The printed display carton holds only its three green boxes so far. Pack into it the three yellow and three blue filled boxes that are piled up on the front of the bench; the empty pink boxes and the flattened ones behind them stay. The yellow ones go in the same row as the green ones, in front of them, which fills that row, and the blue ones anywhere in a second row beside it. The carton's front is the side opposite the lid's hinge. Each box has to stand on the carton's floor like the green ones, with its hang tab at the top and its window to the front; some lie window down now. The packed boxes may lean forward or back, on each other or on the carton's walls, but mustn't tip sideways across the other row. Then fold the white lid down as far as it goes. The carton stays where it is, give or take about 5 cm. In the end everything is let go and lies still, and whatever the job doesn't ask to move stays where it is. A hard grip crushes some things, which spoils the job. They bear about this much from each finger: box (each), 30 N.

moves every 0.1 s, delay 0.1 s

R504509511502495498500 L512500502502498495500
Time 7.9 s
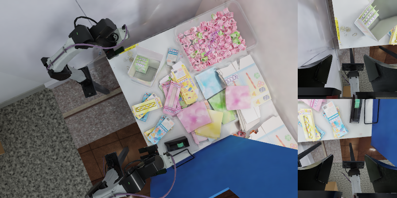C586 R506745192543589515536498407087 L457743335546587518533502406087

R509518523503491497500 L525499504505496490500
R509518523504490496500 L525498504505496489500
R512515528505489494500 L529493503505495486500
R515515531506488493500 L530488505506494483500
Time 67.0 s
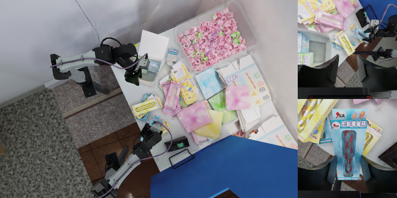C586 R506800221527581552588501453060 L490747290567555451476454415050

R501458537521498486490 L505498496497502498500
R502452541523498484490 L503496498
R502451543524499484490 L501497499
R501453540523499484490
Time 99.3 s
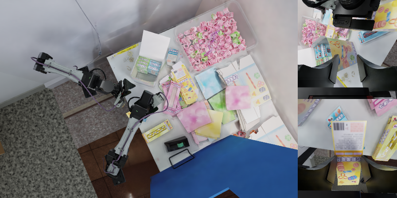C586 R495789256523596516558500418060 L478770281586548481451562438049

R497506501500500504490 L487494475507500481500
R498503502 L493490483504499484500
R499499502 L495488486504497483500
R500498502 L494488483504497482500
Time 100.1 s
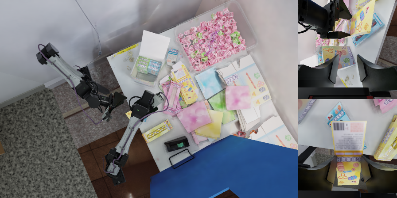C586 R494791255519597515558502418060 L466776265590537477456580459049

R501498501 L489504473506499485500
R501498501 L493502480504498487500
R501498501 L495498481503498486500
R501498501 L494495477503499484500
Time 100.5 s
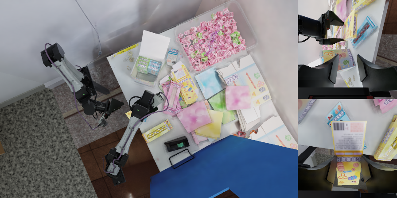C586 R494791255519597515558502418060 L461781257591533476461587471049

R501498501 L493498475504500485500
R501498501 L496499475505501485500
R501498501 L502495480504500485500
L504493481503501486500
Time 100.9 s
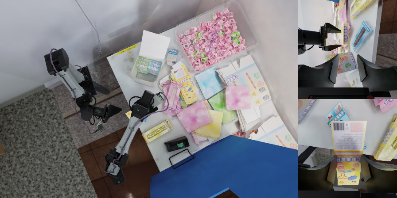C586 R494791255519597515558502418060 L458785249592527474468593485049

L504491488500500488500
L507488491497499490500
L509488493496498492500
L511491494496498494500
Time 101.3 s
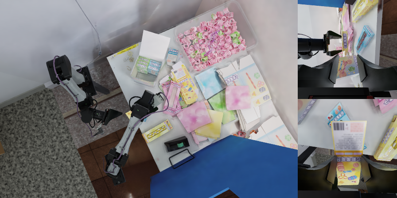C586 R494791256519597515558502418060 L459785244593522472475596493049

L511491493495498495500
L512489492494498495500
L513488490494498495500
L514486489493499495500
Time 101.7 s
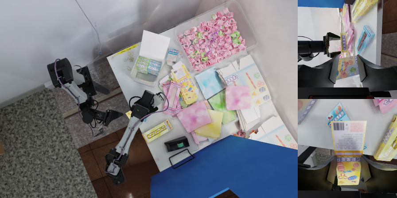C586 R494791256519597515558502418060 L460786243594522472476597497049

L512486489493499496500
L510487492492499496500
L508487492492499496500
L507489494493499497500
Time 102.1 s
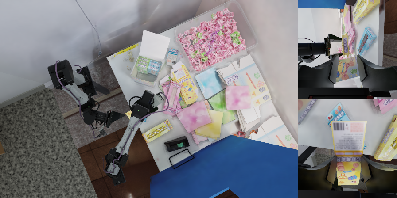C586 R494791256519597515558502418060 L462785242594521472477597497049

L506489494493499497500
L506489495492499497500
L506489495492499497500
L506490495493499497500
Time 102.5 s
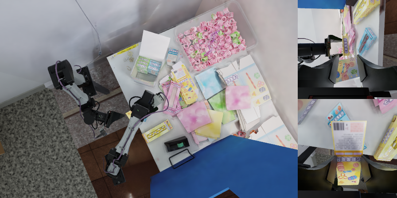C586 R494791256519597515558502418060 L463785242594521472477597496049

L504492496494499497500
L502494498496499498500
L501496499497500499500
L500498500
